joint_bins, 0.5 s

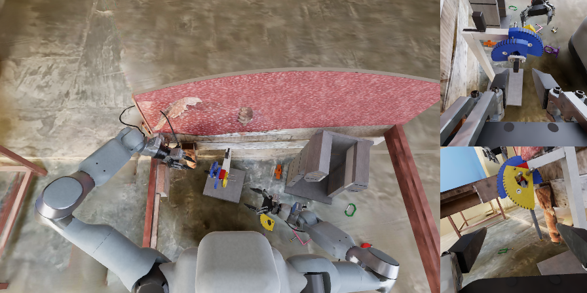R joints -60 27 -25 92 67 35 -45, 333 -108 321, 40 92 3, 88 -38 -30, 91. L joints 118 41 -58 -88 -74 -18 61, 442 143 466, -13 -76 -64, -98 17 -1, 30. Camera 53 30 1549, 40 -1 -91, -1 -100 0

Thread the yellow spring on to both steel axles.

91 106 143 140 114 132 150 230 128 128 128 128 128 128 128 77
